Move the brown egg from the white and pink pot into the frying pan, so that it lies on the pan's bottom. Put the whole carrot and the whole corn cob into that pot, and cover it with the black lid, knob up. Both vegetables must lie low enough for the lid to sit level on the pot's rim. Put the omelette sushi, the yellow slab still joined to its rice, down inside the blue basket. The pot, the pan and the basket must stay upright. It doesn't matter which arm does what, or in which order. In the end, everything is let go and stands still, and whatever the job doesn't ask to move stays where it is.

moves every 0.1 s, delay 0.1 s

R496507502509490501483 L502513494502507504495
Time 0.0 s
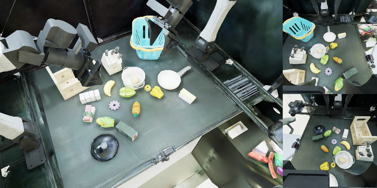C556 R515634390442569456440501580073 L462635359565567536548500412073

R491513505517480502484 L504527489503514508495
R483524506525469501492 L506550479503522514500
R479540508531463497508 L506572471502528520500
R479555510534458492500 L506584466500532524500
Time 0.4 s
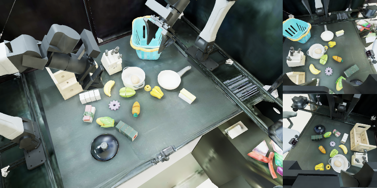C556 R510633390444570455429487569058 L463641357565570531538507408067

R482561511534455489500 L507588468499533525500
R484564511529452487500 L505582474499532523500
R485564511525451486500 L503574477499530520500
R486566511520451484500 L500557483499525515500
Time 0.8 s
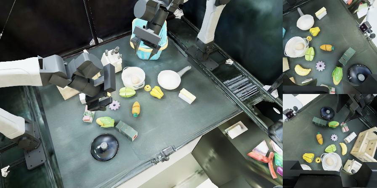C556 R499648392465585461408476531056 L465664348552584513506512401067

R487567510516451483500 L499546485498520511500
R490564509510456483500 L497531489498513507500
R493561509506461483500 L497522491498509505500
R498550507503471485500 L496517492497506504500
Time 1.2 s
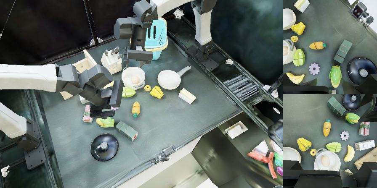C556 R490666395490594466402485488056 L465674345546589506489512401067

R501541505501478487500 L495517492497504504500
R507528503500486489500 L494517492497503505500
R510518502500491490500 L494517492497503505500
R512513502500495491500 L494515493497503505500
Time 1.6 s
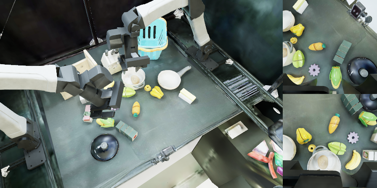C556 R487675397502595467405491469056 L466674345547588505487513402067

R512513502500497491500 L495510495498502503500
R513515503501499491500 L497504497
R513515504501499490500
R512514504501500492500
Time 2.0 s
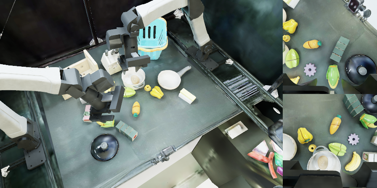C556 R487675396504594467407492465056 L464679343543590502484510402067

R508509503501500494500 L501498500
R505503501 L501498501
R503502500 L501498501
L501498501
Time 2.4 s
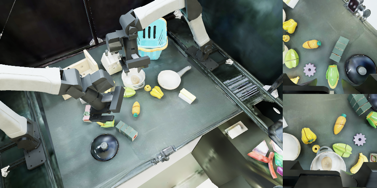C556 R490678397510594467406498465056 L464679343543590502484509402067

L501498501
L501498501
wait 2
R501513501501500497500 L500510500498499504500
R502525502502500495500 L499522499497497508500
R504535503503500492500 L497533498495497512500
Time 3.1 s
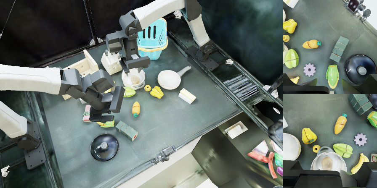C556 R490679397512594468406500465056 L464679343542591501484509402067

R506539504504500491500 L495538497495497513500
R504533503503500493500 L496531498496497511500
R502525502502500495500 L497523498497498508500
R499514501 L499514499498498505500
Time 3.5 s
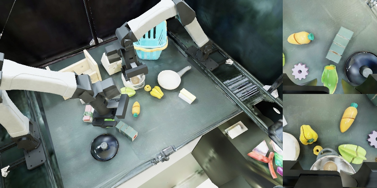C556 R493690398522593472407512465056 L462690342529596497484502401067

R497506500 L501507500499498502500
R496502500 L502503500
R496501500 L503502500
R496501500 L502502500
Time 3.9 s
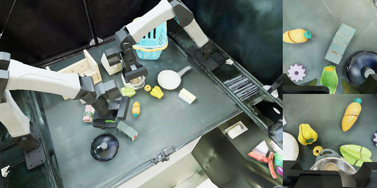C556 R493693399525593473407515466056 L461692342527596496484501401067

R496501500 L502502500
R496501500 L502502500
R496500500 L502501500
R497500499 L502500501
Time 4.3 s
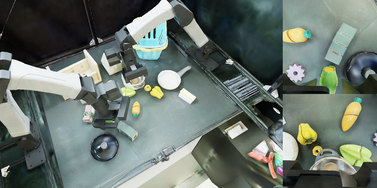C556 R493693399524593473407514465056 L461693342526596496485500401067

R498499499 L503498501
L503498501
L502498501
hold
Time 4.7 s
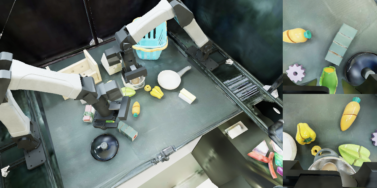C556 R492693399523593473407513466056 L462693342526596496486500401067

hold
hold
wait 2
R500499500500500500476 L500500501500500500469
R500499500500500500476 L500500501500500501469
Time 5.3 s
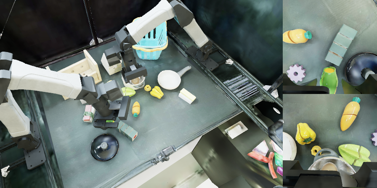C556 R492693399523593473407513466050 L462693342527596496486500401061

R500498500500500500487 L500500501500500501481
R500499500500500500492 L499500501500500500492
R500499500500500500492 L498500500500500501493
R500499500500500500492 L498500500500500501493
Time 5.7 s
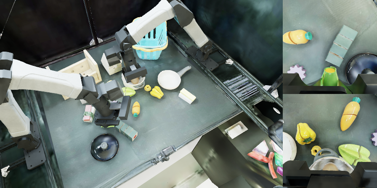C556 R492693399523593473407513466040 L462693342527596496486500401044

L498500500
L498500500
L498500500
L498500500
R498483497498500504490 L498500500
R496468493497499509490 L498500500
R496453491495499512490 L498500500
R497440490494499515490 L498500500
R512444495494499513490 L502486507503504496490
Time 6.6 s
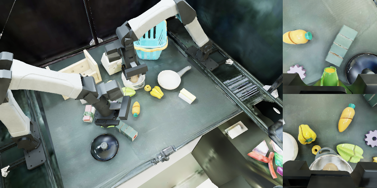C556 R491686398517594470406506465040 L462693342527596496486500401044

R528454499496499510490 L507472515505507490490
R550469502496498506490 L517459535509515487490
R559477502496498506490 L527449554513521484504
R564495498496496505490 L533448570515526484500
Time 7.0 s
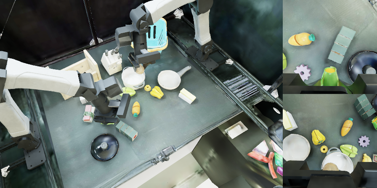C556 R501673400508594466407495463040 L464688347530595498478505402043

R563509493497494504490 L531455573516530487500
R555522488498492502490 L529469570516535492500
R547529486499492500490 L529482567516538496500
R531524486499493500490 L534491564516540498500
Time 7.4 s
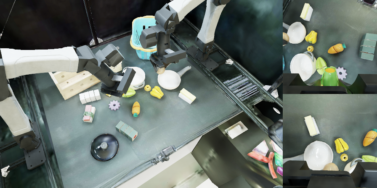C556 R525676400512594467411496455040 L476672372545589507459528413043

R521518487498495501490 L539493563517541498500
R508507489497498503490 L539501556515538498500
R501501491497500503490 L536508549513534498500
R497497492497501503490 L525515534508526500500
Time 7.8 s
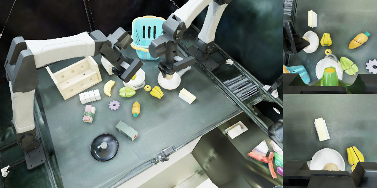C556 R533683399517594470414499449040 L488670394549587506434542437043

R497497493497501503490 L517518524505519500500
R498497494498501502490 L508512511502512500500
R499497495 L504506504500508499500
R500497496 L502501502500505499500
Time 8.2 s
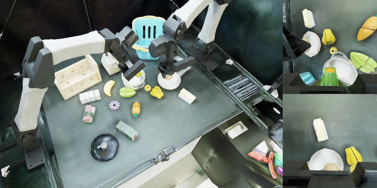C556 R532683398515594468414497449040 L494675401548588503424544452043

R500498497 L502499503499503498500
R500499498 L501501503499502498500
L501502502
L500503502
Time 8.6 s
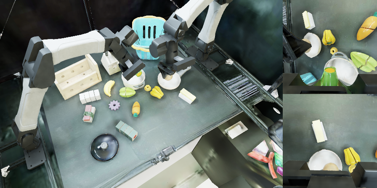C556 R532682397514593467414495450040 L494674401549587502423545454043

L500503501
hold
hold
hold
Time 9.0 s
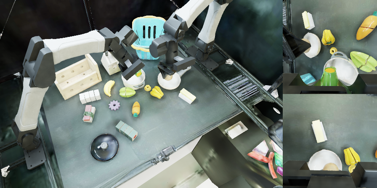C556 R532682397514593467414495450040 L494675402549587501423544454043

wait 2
R503509502502500497490 L502513500499501502500
R505518504504500493490 L504526500498501504500
R507526506507500490490 L504537500496501506500
R509533507508500488490 L504542500496501506500
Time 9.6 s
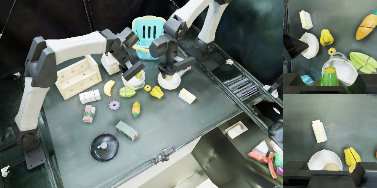C556 R532683397515593467414496450040 L494677402548587500422543454043

R508529507508500489490 L504532500497501504500
R507523506506500491490 L505521500499501503500
R504515504504500494490 L506507502
R503510503503500496490 L507499503
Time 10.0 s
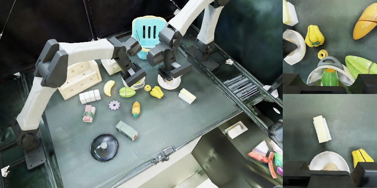C556 R534691398525593474414509450040 L494692401541591494419533452043

R502507503502500497490 L506498501502501499490
R502507503502500497490 L505498501
R502507502502500497490 L505498501501500499504
R502507502502500497490 L505498501
